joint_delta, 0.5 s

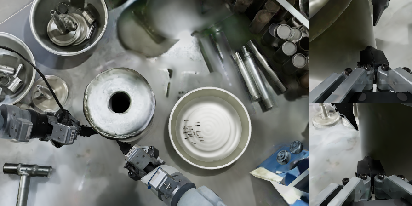R joints -80 69 -8 94 3 -12 -1, 329 35 112, 62 53 -58, 66 -75 2, 0. L joints 43 -56 10 -66 6 -30 69, 363 85 125, -17 -75 -64, -90 38 -21, 0. Camera 256 -44 1160, 15 -3 -99, -17 -99 0

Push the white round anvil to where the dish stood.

R511498515500501502510500 L472492520499489513486501
